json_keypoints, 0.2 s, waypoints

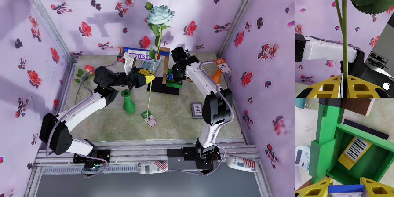R 421 -194 177, 45 -1 -89, -89 -13 -45, 30. L 212 -36 435, -15 -96 26, -86 25 45, 4. Camera -188 -22 942, 51 1 -86, -2 -100 -2
{"right": {"points": [366.4, -192.5, 283.7, 442.5, -190.5, 187.8, 398.6, -196.7, 165.6]}, "left": {"points": [230.0, 78.9, 404.4, 201.8, -32.7, 440.4, 222.6, -38.8, 429.5]}}

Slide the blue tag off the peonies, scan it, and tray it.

{"right": {"points": [364.1, -194.7, 272.6, 431.0, -194.5, 171.1, 396.2, -198.7, 155.5]}, "left": {"points": [229.6, 75.0, 401.6, 203.0, -37.0, 437.1, 220.1, -42.1, 428.1]}}
